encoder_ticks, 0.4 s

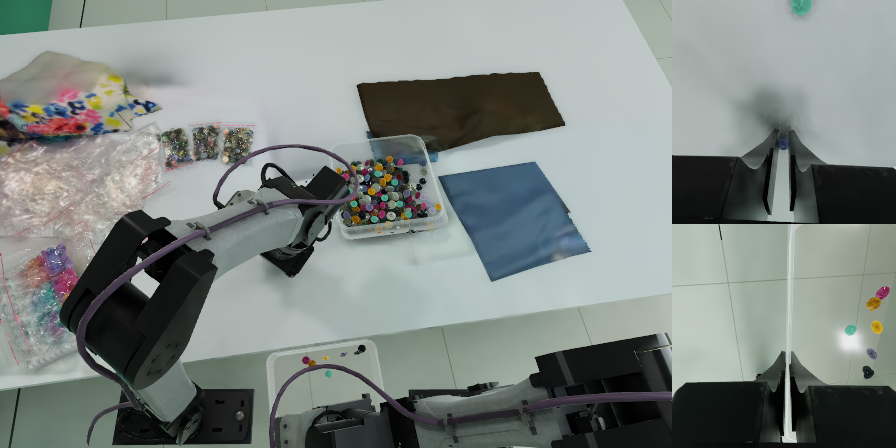R joints 99 77 16 -2 11 -1, -2 -16 252, 12 47 -87, 98 10 18, 2. L joints -37 103 60 -50 -21 -94, 252 80 302, 18 31 -93, 85 -53 -1, 9. Camera -22 6 1080, 41 -1 -91, 0 -100 2
3179,2927,2234,2026,2175,2033,2,1631,3214,2731,1482,1811,973,9

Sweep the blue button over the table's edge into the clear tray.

3182,2929,2237,2022,2193,2036,0,1487,3216,2732,1461,1836,952,10
